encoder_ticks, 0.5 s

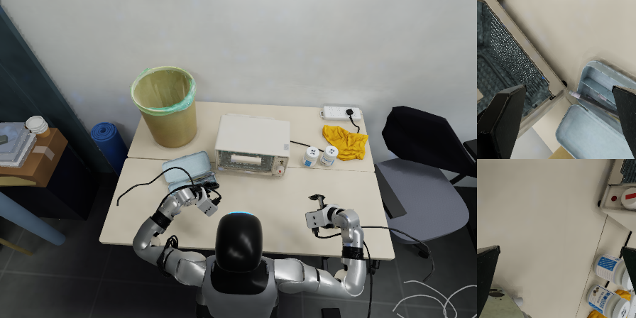R joints 2 -71 -31 -6 7 -26 76, 251 -257 138, 49 41 -77, 75 25 61, 82. L joints -45 71 -24 -16 21 -17 -55, 320 115 111, 52 -44 -73, -37 66 -66, 61. Camera -169 14 1106, 54 1 -84, 4 -100 2
2069,1238,1696,1980,2129,1753,2914,82,1534,2855,1772,1862,2283,1857,1421,61

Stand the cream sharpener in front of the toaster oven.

1924,1122,1796,2306,1929,1166,2873,82,1217,2737,1564,2160,2796,1279,1586,50
